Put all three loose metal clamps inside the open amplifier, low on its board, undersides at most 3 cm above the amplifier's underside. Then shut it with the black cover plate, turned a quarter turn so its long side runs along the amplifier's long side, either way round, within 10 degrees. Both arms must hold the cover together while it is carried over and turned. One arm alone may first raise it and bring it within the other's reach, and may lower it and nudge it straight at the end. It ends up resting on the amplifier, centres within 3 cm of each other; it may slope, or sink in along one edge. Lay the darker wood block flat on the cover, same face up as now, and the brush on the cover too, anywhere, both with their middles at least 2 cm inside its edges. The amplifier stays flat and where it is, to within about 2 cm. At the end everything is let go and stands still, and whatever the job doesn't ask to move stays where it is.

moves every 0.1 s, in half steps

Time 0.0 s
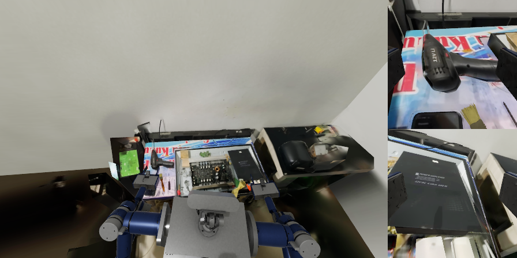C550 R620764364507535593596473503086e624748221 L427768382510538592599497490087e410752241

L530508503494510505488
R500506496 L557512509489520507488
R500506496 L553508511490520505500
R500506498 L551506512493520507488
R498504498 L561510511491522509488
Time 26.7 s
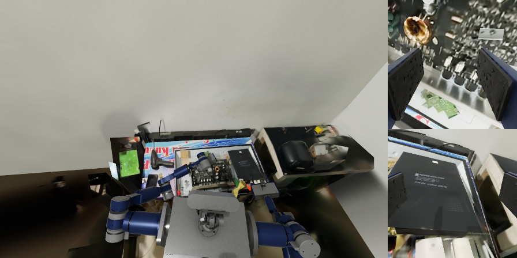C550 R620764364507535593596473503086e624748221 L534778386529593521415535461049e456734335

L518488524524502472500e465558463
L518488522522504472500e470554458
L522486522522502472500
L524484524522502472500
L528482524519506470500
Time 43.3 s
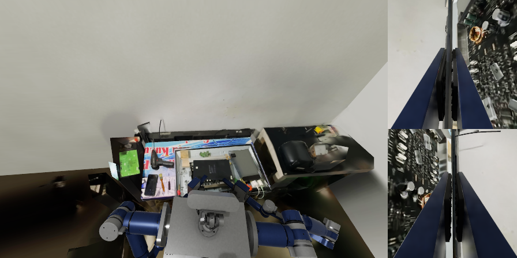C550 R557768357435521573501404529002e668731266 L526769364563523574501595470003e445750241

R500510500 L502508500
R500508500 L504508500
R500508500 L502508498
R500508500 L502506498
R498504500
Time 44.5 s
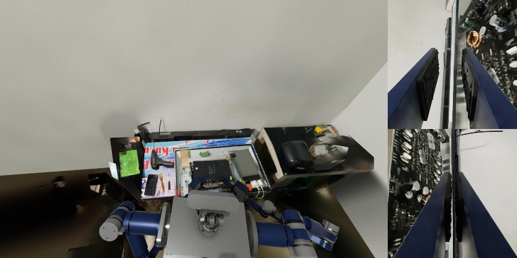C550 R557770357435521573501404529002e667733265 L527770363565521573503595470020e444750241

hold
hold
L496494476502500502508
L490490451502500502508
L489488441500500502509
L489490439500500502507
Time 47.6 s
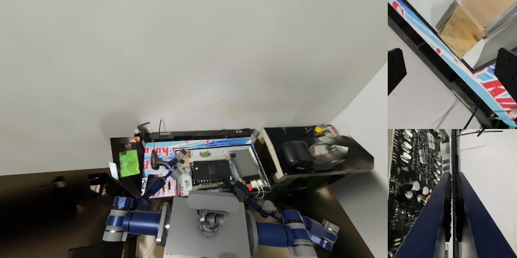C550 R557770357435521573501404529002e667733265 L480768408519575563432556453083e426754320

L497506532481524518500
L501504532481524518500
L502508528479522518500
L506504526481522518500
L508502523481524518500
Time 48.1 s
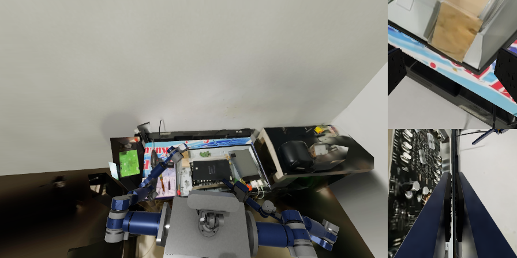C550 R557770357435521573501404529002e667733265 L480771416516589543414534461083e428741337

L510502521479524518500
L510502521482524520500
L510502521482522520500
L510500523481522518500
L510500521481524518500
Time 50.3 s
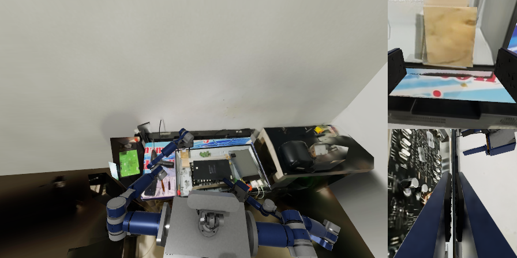C550 R558770358434521572500404529005e668731267 L483777423500599513401501486083e443711355

R500506504495496486513
R500508502494496480521
R498514502494496474516
R496518500492496475519
R494520503490494475515
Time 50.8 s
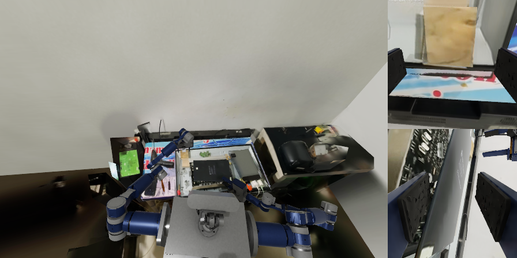C550 R557775358437540567479409535043e671721285 L483777423500599513401501486083e443711355

R494524503492494477515
R492524503494496480512
R494522505495498486507
R496522500495498490500
R503512494
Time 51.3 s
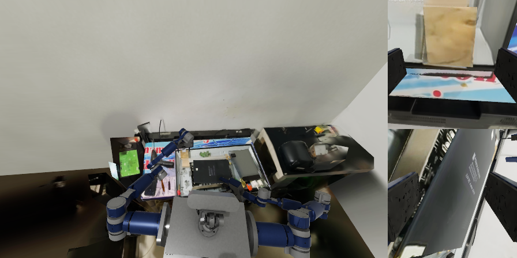C550 R555780358442552562465415538060e669718296 L483777423500599513401501486083e443711355

R511502487
R515500485
R515502487
R515502487
R515502485
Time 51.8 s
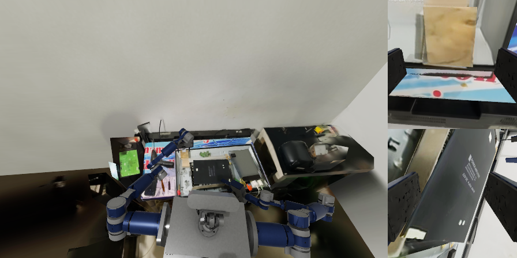C550 R559780355442552562464415538060e671716292 L483777423500599513401501486083e443711355

R523490490
R530478495
R545458504
R555440509
R559434513
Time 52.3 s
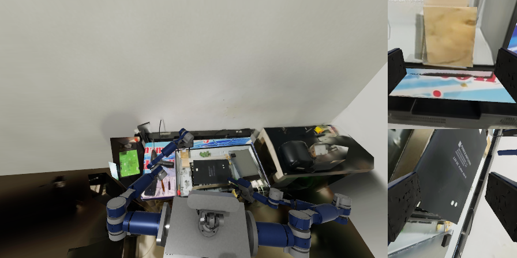C550 R569769355441552562464415538060e678703288 L483777423500599513401501486083e443711355

R557434513
R535464509
R510492505
hold
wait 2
L503524494511502507500
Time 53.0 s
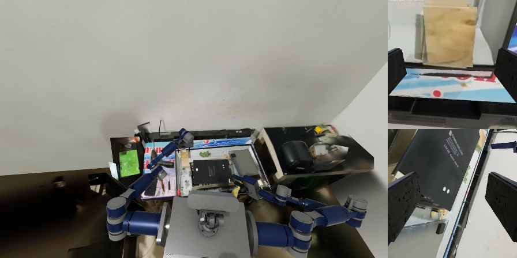C550 R574763356442552562464415537060e681692284 L483778423499599516401501487083e443712354

L507550487523502516500
L505568486515502513500
L501572490
L500542496
L500520498
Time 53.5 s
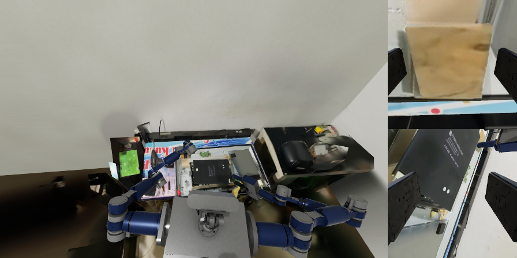C550 R574763356442552562464415538060e681692284 L484792421492597524401495488083e443723349

L500520498
L500514498
L500508498
L500502500500498500460
L500498500502500500460
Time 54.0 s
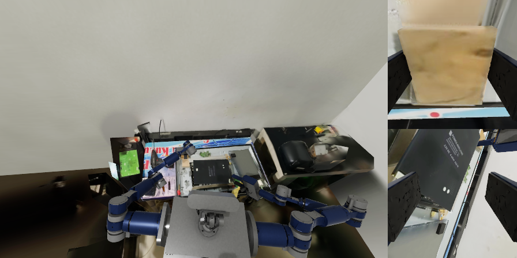C550 R574763356442552562464415538060e681692284 L484794421492597524401495488066e443724349

L500500500500500500460
L498502500500500500460
L500500500500500500460
L500470500
L502436500
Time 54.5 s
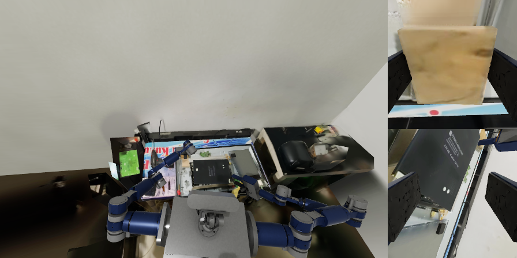C550 R574763356442552562464415538060e681692284 L484790420492597524401494488066e443723349

L500426502
L498428502
L500460502
L500490500
hold
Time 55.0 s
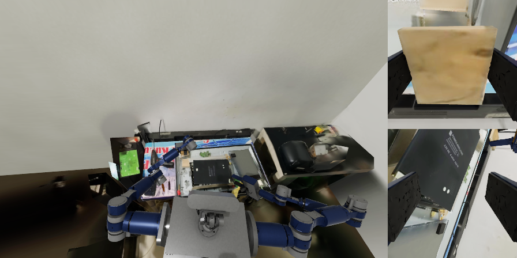C550 R574763356442552562464415538060e681692284 L484778421492597524401495488066e443719351

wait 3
L527500486502510502490
L552496469502518502490
L557496465502520502490
L555496467502520502490
L557498465502520502490
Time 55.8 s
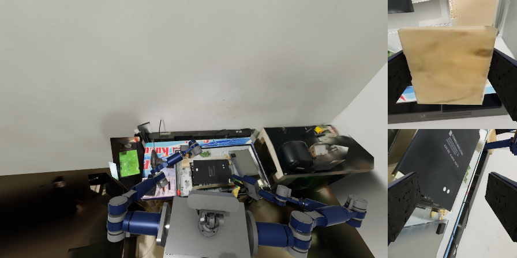C550 R574763356442552562464415538060e681692284 L497778413494596527400493504066e448721349

L555498467502520502490
L555496467502520502490
L559496465504520502490
L557496465504520502490
L557496467502520502490e540508474
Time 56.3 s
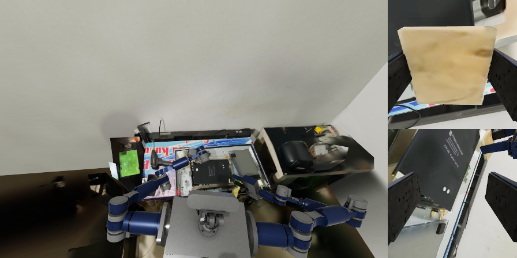C550 R574763356442552562464415538060e681692284 L513777404498595531403491523066e455722345

L557496467502522502490e544508470
L557496465502520502490
L555496465502518502490
L557496465502520502490
L557496467502520502490e541502468
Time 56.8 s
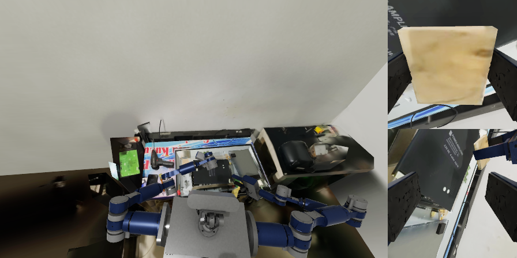C550 R574763356442552562464415538060e681692284 L528776395502594533410488541066e464722340

L557500467502522502490e543506462
L559504465502524502490
L542504474502518502490
L521530488502506500490
L512556497e513524469
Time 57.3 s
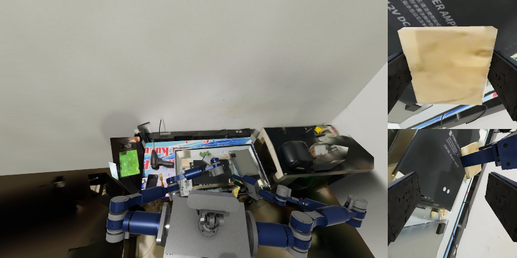C550 R574763356442552562464415538060e681692284 L539780389506594534417486553066e471723334

L504538498e515520469
L502518496
L502512500
L500508502500500500516
L500502502500500500516
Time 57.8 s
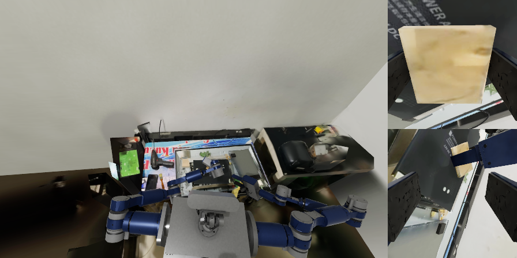C550 R574763356442552562464415538060e681692284 L539785389506594534417486553074e472726330

L500500500500500500511e505502492
Le505502492
hold
hold
L502456496
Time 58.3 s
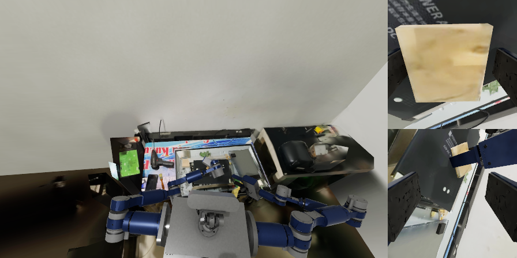C550 R574763356442552562464415538060e681692284 L539783389506594534417486553080e473726329

L503410492
L504440496
L502486500
hold
hold
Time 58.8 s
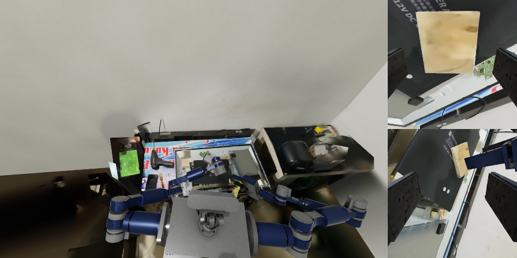C550 R574763356442552562464415538060e681692284 L540773388506594534417486553080e474723330

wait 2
L471502493496492500500
L442504483494486499500
L432506480494484499500
L459504488496488498500
L459504488494488501493
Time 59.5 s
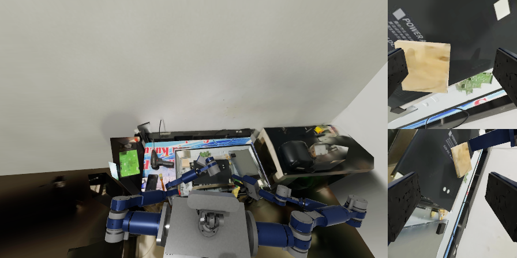C550 R574763356442552562464415538060e681692284 L528774384504595530411489544078e469731328

L440504483494484499493e484534479
L432506480494482499500e480540476
L459506486494490499500
L461506487494490499500
L440504483494484499500
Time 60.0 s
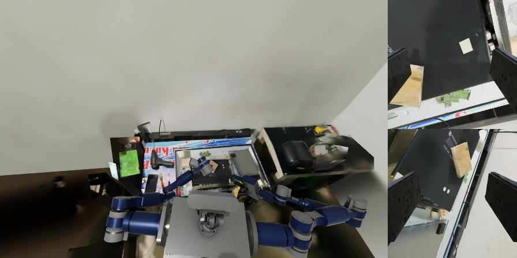C550 R574763356442552562464415538060e681692284 L514775380502597525406493533074e465738325

L432504480494482499500
L459504488496490500500
L461504487496490500492
L440506483494484499492
L432506480492482499500
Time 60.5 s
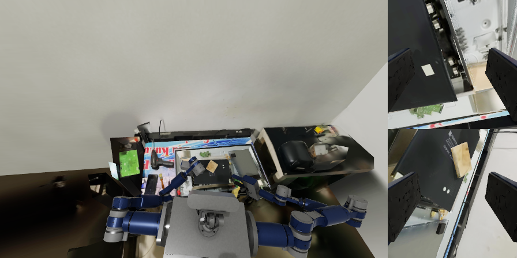C550 R574763356442552562464415538060e681692284 L499776375500598520402496520066e459744322

L459504488496488498500
L459504488496488498500
L440504481494484499500
L432504480492482499500
L461504487496490498500
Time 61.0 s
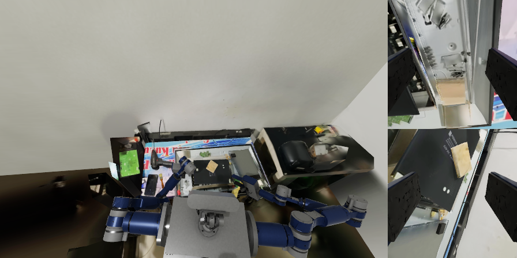C550 R574763356442552562464415538060e681692284 L484777371499599515400498506066e454748319

L461504487496490500493
L440504483494484499493
L434504482494482499500
L459504488496490500500
L459502488496490498500
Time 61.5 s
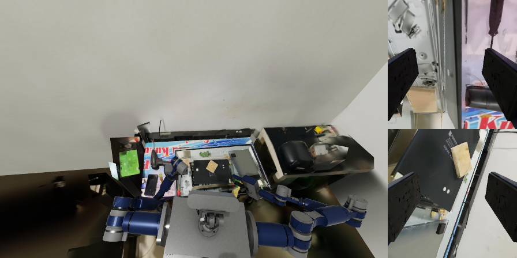C550 R574763356442552562464415538060e681692284 L471777367498599510400499494060e449751317

L442502483494484499500
L434504480492482499500
L459504488494488499500e476508500
L459504488496488498493e474508500
L442502483494486499492
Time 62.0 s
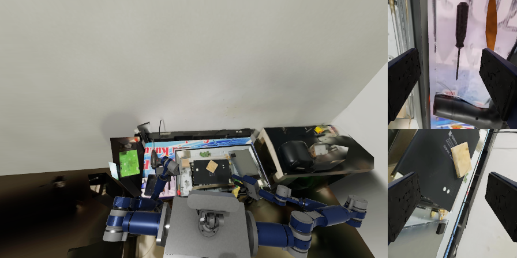C550 R574763356442552562464415538060e681692284 L457778363499600504402500481054e443753316

L442504483494486499500
L459502488496490500500
L467506489496492500500
L469508491496492498500
L473508492498492500500
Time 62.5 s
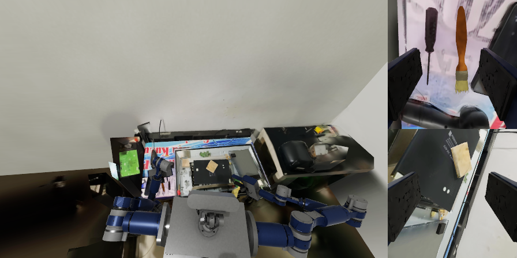C550 R574763356442552562464415538060e681692284 L447780360500600500404500472052e439755314

L479506494498494500500
L484504495498496498500
L492502497
L496506498
L498510500
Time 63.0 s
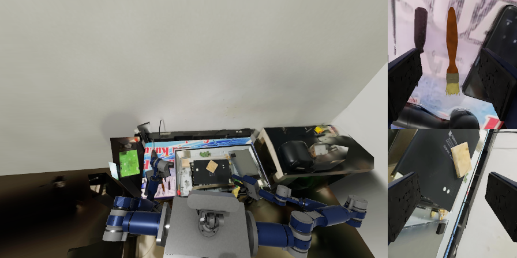C550 R574763356442552562464415538060e681692284 L444781359500600499405500469052e437756313

L500510500
L500512500
L500512500
L500506500
hold
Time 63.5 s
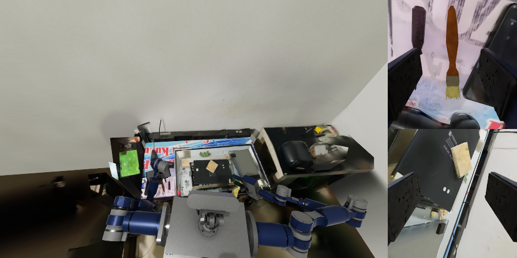C550 R574763356442552562464415538060e681692284 L444783359500600499405500469052e436757311

hold
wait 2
L498530498500498500481
L496560496500496500481
L498568496500498502495
L500566496
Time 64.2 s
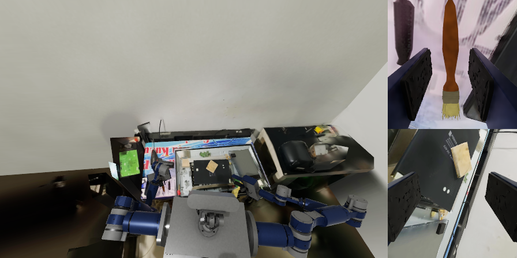C550 R574763356442552562464415538060e681692284 L443795358500600499405500468033e433760304

L500546496
L498526498
L498514500
L500508500
L502502500500500498467
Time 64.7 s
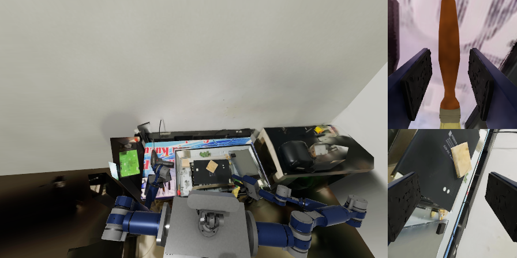C550 R574763356442552562464415538060e681692284 L443800358500600499405500468024e432761301

L500500500500500500467
L498502498500500500486
L498500498500500500486
L500500500498500500486
L500460500
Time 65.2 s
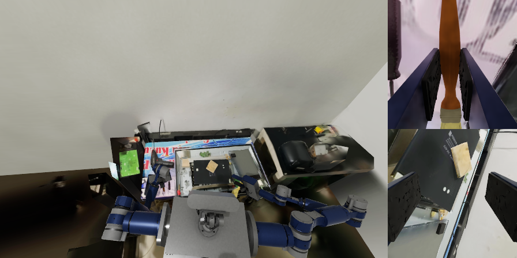C550 R574763356442552562464415538060e681692284 L443799358500600498405499468016e432760302

L500416500
L502404504e512478563
L500404504e512472567
L500446502
L502488502
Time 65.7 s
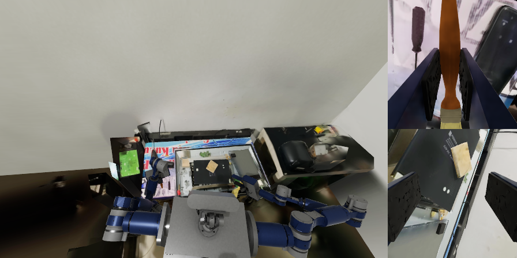C550 R574763356442552562464415538060e681692284 L443780358500600499405499468016e436756314

hold
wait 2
L529498507502500500490
L558496515502502502490
L568496516
L539496509
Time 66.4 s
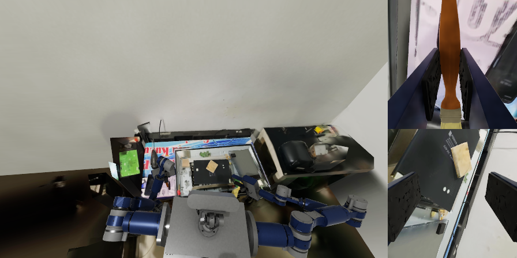C550 R574763356442552562464415538060e681692284 L453780360499600499405499469016e441754315

L539496509504502500490
L557498513
L568498516502504502490
L539496511
L539496509
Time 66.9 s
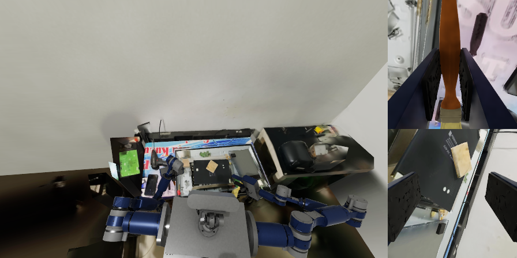C550 R574763356442552562464415538060e681692284 L466779363498600501404498471016e448751317

L557498513502502500490
L568496516
L537496509
L539496509502502502490e511488511
L559498513e521482514
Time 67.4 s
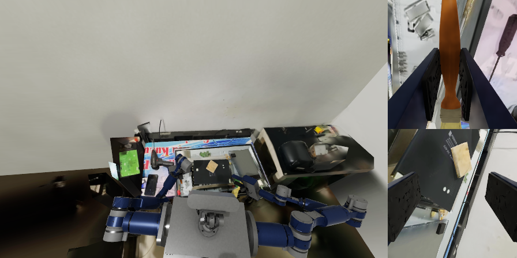C550 R574763356442552562464415538060e681692284 L480779366497600503404498472015e455748319

L568496516502504502490
L537496511
L537496511502502500490
L557496513502502500490
L568494516504504500490
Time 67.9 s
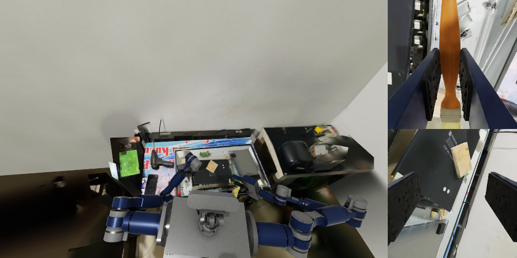C550 R574763356442552562464415538060e681692284 L494778370496600504403498474016e462742321

L539496509
L539496509
L558498515502502502490
L568496516
L541496508
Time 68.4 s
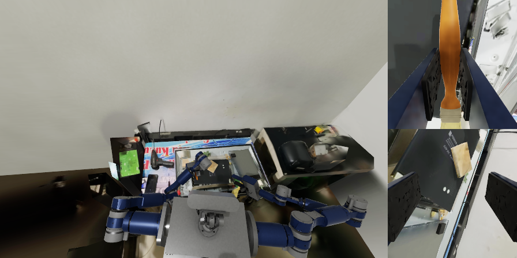C550 R574763356442552562464415538060e681692284 L508777373496600507403498476016e469735323

L539500511502502500490
L558506515502502502490
L547504512
L521526508
L509554509
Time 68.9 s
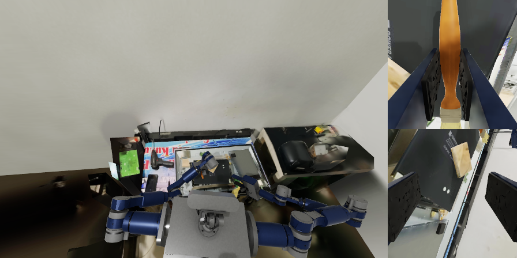C550 R574763356442552562464415538060e681692284 L518782376496600508403498477016e473730325

L505542506
L500520502
L498508500500502500516
L500500500500500500516
L500500500500500500509
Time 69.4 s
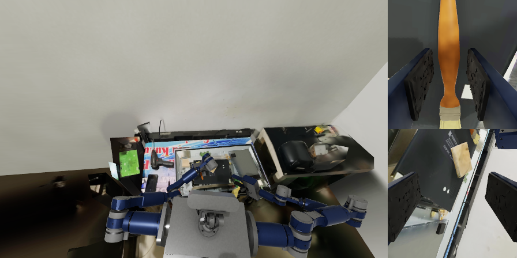C550 R574763356442552562464415538060e681692284 L518786376495600508403497477030e472731324

hold
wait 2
L500456496
L499412492
L481404492502500500524
L461412491502500500524
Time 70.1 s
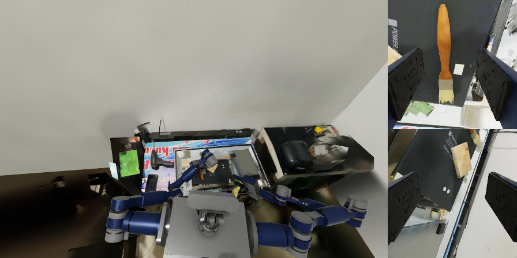C550 R574763356442552562464415538060e681692284 L515770374496600508403498477051e474728326

L447420491500500500538
L439422491500500500532e486492523
L465456495500500500509e487496517
L492490499
L500500500
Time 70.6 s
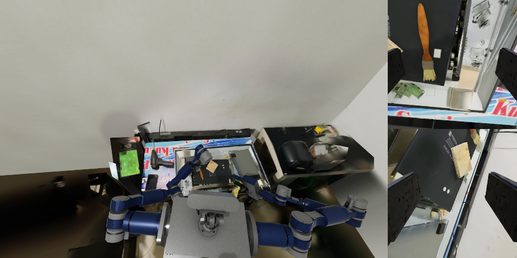C550 R574763356442552562464415538060e681692284 L506757373496600508403498478086e472726329

hold
hold
hold
hold
hold
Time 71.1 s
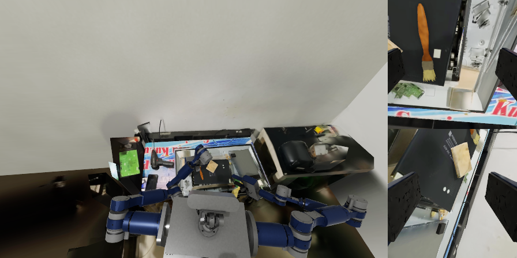C550 R574763356442552562464415538060e681692284 L506758373496600508403498478086e472726329

hold
hold
hold
hold
hold
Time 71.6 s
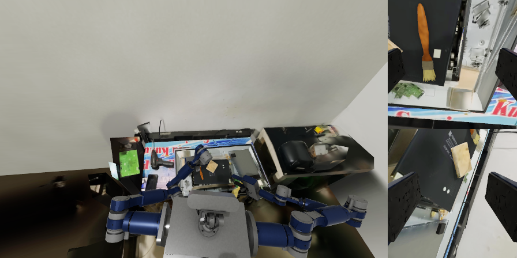C550 R574763356442552562464415538060e681692284 L506758373496600508403498478086e472726329

done
